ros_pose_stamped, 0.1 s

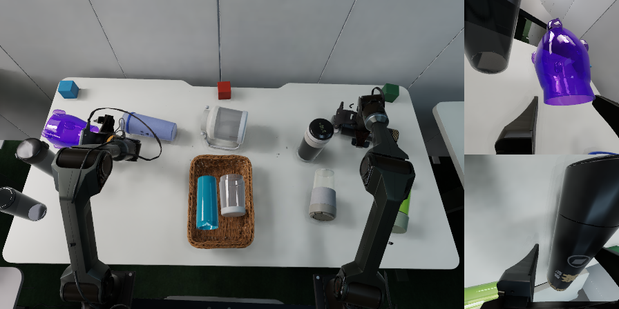R 521 -474 40, 16 -30 -94, 94 -24 23, 97. L 468 458 48, 44 75 -49, 86 -20 47, 97. Camera 5 1 923, 42 -2 -91, 1 -100 2
right_pose: {position: {x: 0.5209, y: -0.4745, z: 0.0401}, orientation: {x: 0.787, y: 0.592, z: -0.029, w: 0.170}}
right_gripper: {position: 0.0973}
left_pose: {position: {x: 0.4683, y: 0.4576, z: 0.0480}, orientation: {x: -0.598, y: -0.623, z: -0.491, w: 0.115}}
left_gripper: {position: 0.0970}

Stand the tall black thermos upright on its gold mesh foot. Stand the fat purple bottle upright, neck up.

right_pose: {position: {x: 0.5239, y: -0.4801, z: 0.0401}, orientation: {x: 0.786, y: 0.591, z: -0.026, w: 0.180}}
right_gripper: {position: 0.0561}
left_pose: {position: {x: 0.4670, y: 0.4600, z: 0.0482}, orientation: {x: -0.593, y: -0.625, z: -0.494, w: 0.116}}
left_gripper: {position: 0.0556}
